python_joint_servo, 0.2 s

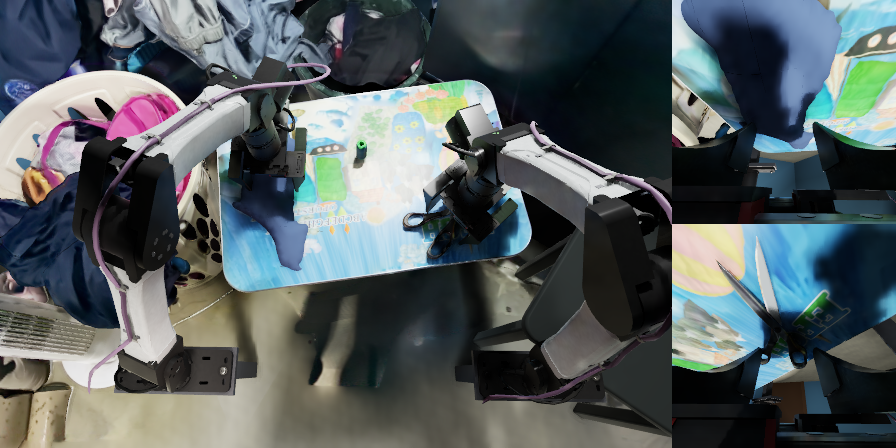R joints 20 105 63 -47 0 68, 272 -178 570, 2 1 -100, -75 -66 -2, 82. L joints -22 123 92 -57 0 -20, 347 156 581, 4 -1 -100, -3 -100 1, 87. Camera 4 -8 1355, 32 5 -95, 2 -100 -5
right.servo_j([0.341, 1.829, 1.095, -0.818, -0.001, 1.193])
right.gripper.move(0.082)
left.servo_j([-0.386, 2.139, 1.598, -0.991, -0.008, -0.355])
left.gripper.move(0.087)

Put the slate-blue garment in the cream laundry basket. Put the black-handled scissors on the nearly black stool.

right.servo_j([0.339, 1.872, 1.121, -0.815, -0.005, 1.192])
right.gripper.move(0.081)
left.servo_j([-0.388, 2.203, 1.633, -0.988, -0.002, -0.357])
